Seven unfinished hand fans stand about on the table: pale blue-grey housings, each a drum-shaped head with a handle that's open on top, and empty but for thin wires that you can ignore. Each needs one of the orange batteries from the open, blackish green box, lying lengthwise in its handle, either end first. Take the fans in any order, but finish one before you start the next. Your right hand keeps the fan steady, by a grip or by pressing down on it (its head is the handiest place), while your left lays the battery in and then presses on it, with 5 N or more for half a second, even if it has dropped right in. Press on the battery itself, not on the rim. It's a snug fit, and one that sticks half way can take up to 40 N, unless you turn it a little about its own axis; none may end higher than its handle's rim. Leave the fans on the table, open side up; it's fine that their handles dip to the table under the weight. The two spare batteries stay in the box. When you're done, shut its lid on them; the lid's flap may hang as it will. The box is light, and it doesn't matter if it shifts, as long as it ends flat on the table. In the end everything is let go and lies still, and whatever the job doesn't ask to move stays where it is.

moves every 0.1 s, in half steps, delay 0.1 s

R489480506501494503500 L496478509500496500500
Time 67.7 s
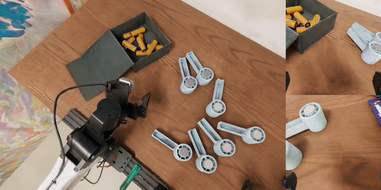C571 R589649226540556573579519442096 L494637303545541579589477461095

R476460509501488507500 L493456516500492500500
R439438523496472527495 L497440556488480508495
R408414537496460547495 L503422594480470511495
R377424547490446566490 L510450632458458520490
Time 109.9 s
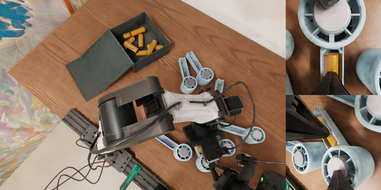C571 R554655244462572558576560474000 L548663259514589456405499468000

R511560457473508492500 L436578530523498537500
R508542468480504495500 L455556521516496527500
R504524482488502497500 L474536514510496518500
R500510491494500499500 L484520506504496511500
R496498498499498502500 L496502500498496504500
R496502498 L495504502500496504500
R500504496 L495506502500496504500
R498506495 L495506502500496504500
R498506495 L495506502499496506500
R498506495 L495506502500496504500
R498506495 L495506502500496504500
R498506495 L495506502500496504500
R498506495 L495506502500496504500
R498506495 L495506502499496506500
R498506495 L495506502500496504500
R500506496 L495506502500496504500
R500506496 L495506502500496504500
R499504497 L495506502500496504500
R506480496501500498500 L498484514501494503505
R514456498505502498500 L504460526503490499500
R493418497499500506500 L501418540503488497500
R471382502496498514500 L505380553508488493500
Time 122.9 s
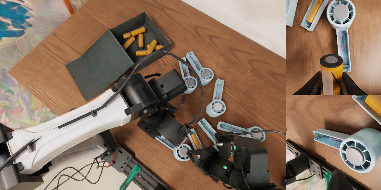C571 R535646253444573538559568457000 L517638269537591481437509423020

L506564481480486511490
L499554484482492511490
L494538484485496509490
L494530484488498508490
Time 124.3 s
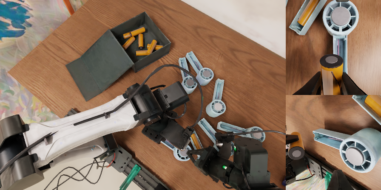C571 R535646253444573538559568457000 L519646267536591478443503418020

L496514489491500505490
L496512489492500503490
L498512490492500503490
L498512490492500503490
L495512491492500503490
L495512491494500504490
L497512492494500504490
L497512492494500504490
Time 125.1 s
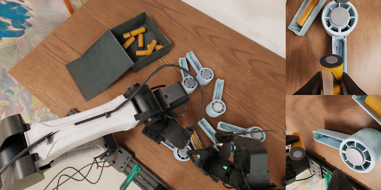C571 R535646253444573538559568457000 L519647267536591477442502418020

L495512491494500504490
L495512491494500504490
R500512500 L499522484491498505490
R499522502 L499532478491498505490
R500540500 L497546472488496508490
R499548497 L496554470487496509490
R500546496 L494556475487496509490
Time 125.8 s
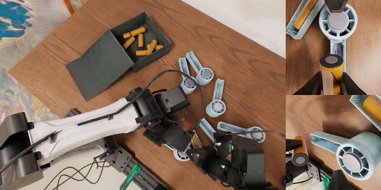C571 R535650254444573539559569458000 L520650265537590477442502418020

R501538494 L491554481490496508490
R505530489493502497500 L489548486490496507490
R509528484489504495500 L488544488492498507490
R514530484488506492500 L490540489492500507490
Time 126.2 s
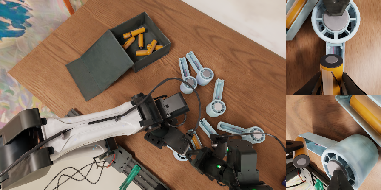C571 R535656253444573538559568457000 L521656263536590476443501418020

R516538479485506489500 L488538488492500507490
R520542476483508488500 L488530488492500507490
R521546472482508487500 L488530488492500507490
R521546472482508487500 L486528487492500507490
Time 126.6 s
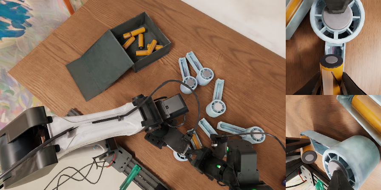C571 R534656253443573538559568457000 L521658263536590476444501417020

R521546472482508487500 L486526487492500507490
R521546472482508485500 L486524487492500507514
R523548473482508485500 L486524487492500507511
R523548473482508485500 L492502490494500504507
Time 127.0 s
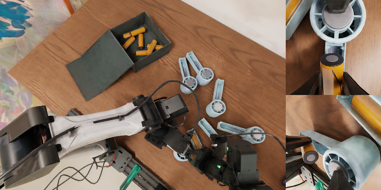C571 R534656253443573538559568457000 L521659263536590476444500417027

R523546473482508487500 L499478493496500500500
R523546473482508487500 L502470495
R523546473482508485500 L513464500499500493500
R523546473482508485500 L513474500499500493492
